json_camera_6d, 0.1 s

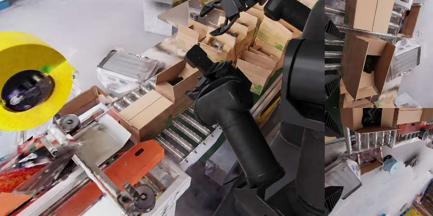R 172 -339 981, -81 44 38, -41 -90 16, 83. L 114 -74 831, -28 0 96, 65 -74 19, 61. Camera 779, 0 -67 -74
{"right": {"position": [0.172, -0.339, 0.981], "rotation": [-0.412, 0.021, -0.911, -0.411, -0.897, 0.165], "gripper": 0.083}, "left": {"position": [0.114, -0.074, 0.831], "rotation": [-0.707, -0.677, -0.202, 0.650, -0.736, 0.192], "gripper": 0.061}}

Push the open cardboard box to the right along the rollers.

{"right": {"position": [0.172, -0.339, 0.982], "rotation": [-0.412, 0.022, -0.911, -0.411, -0.897, 0.164], "gripper": 0.082}, "left": {"position": [0.114, -0.072, 0.832], "rotation": [-0.701, -0.685, -0.198, 0.657, -0.729, 0.195], "gripper": 0.060}}
